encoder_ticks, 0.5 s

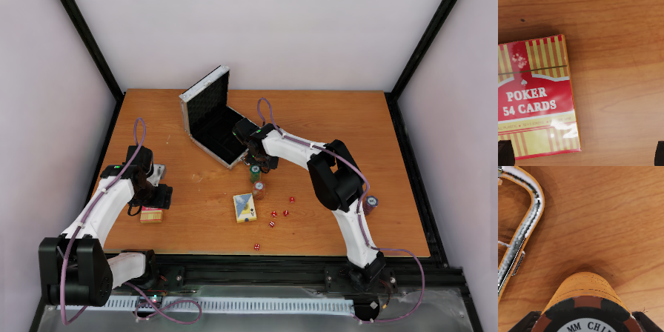R joints 42 127 97 -49 21 54, 390 -42 51, 38 -15 -92, -27 -96 4, 39. L joints 0 67 42 -54 1 3, 213 298 91, 20 -3 -98, -8 -100 2, 67. Camera -175 4 934, 52 1 -85, 1 -100 -1
2527,3489,3156,1489,2284,2662,39,2044,2811,2529,1437,2062,2088,67

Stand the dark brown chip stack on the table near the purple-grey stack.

2434,3267,2919,1576,2237,2492,0,1802,2848,2561,1492,2046,1980,66
